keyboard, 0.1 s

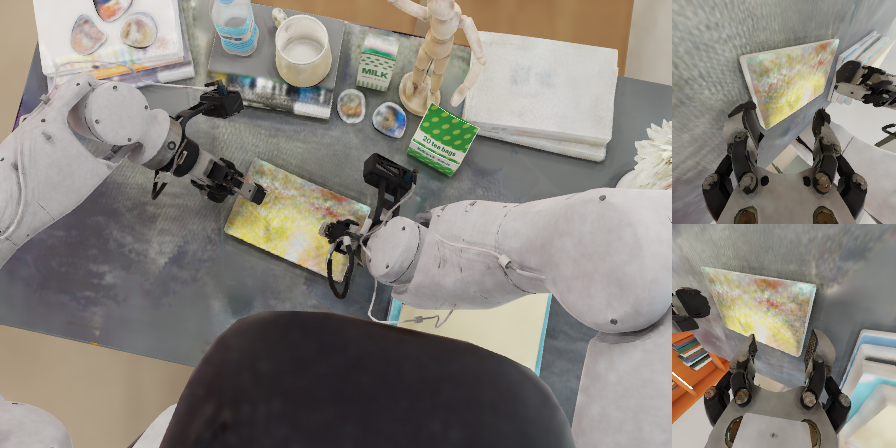R 12 971 130, -35 90 25, 85 42 -31, 71. L -141 961 200, 62 74 -26, 68 -67 -29, 71. Camera 1025, 0 99 15, 100 0 0

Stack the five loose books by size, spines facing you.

R> a1 f8 L> d1 f8
